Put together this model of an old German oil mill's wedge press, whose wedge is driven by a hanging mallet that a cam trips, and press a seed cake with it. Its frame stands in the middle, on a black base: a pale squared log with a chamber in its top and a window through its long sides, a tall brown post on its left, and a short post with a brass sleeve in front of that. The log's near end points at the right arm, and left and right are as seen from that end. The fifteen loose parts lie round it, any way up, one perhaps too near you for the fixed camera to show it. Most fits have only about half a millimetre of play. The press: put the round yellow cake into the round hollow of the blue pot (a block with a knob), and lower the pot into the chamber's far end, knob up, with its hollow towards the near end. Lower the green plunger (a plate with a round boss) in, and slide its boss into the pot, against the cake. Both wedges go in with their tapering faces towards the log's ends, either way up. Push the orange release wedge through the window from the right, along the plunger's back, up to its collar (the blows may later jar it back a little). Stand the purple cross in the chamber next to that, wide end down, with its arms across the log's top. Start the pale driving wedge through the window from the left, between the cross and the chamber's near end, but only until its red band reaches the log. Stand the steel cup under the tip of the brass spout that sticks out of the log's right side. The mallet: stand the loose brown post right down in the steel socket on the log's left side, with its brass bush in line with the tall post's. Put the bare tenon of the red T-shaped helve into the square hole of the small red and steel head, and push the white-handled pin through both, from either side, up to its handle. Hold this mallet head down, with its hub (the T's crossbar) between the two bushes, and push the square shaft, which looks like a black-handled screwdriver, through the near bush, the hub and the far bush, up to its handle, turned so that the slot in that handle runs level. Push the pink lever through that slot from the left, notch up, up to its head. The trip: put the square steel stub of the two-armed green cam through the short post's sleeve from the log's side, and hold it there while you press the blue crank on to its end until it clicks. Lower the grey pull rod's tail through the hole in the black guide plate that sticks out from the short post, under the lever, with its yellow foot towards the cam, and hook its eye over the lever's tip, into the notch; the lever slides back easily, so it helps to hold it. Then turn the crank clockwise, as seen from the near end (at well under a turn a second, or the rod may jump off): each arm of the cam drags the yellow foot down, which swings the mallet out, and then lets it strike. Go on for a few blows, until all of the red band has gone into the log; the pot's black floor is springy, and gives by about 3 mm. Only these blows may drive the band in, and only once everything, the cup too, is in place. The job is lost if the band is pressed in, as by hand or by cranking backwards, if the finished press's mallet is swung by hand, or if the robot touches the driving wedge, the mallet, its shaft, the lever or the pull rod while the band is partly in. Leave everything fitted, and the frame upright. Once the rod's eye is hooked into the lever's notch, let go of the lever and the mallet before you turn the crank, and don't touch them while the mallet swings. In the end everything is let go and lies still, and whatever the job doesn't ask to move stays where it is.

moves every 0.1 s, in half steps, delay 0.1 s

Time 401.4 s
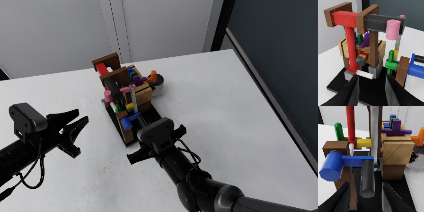C555 R486624321453533582586498550031 L448608320556525579582498443030

R493498519
R493498517
R496498511
R497498508
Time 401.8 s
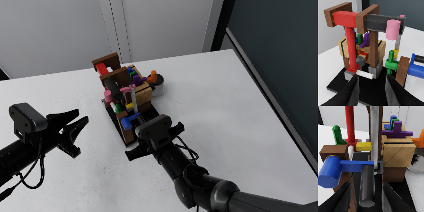C555 R485624323453533582586498550031 L448608320556525579582498443030

R499498506
R499496506
R499496504
R499498504
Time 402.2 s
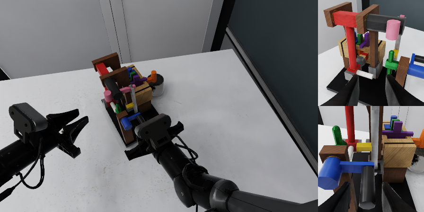C555 R484624323453533582586498550031 L448608320556525579582498443030

hold
hold
hold
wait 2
R500500500502500500468
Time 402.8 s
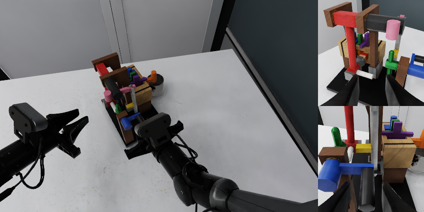C555 R484624323453533582586499550031 L448608320556525579582498443030

R500500500502500500468
R502500500502500500483
R500498498502500500487
R500498498502500500487
